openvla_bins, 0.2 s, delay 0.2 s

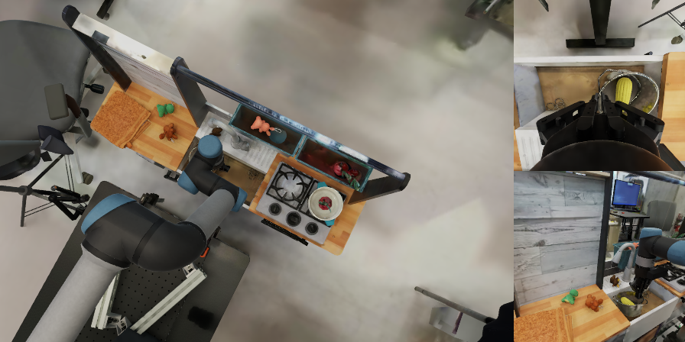R -163 -19 1460, -5 21 98, -88 -47 6, 6. Camera 1615, 0 -12 -99

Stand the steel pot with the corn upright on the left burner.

127 130 121 130 131 131 1
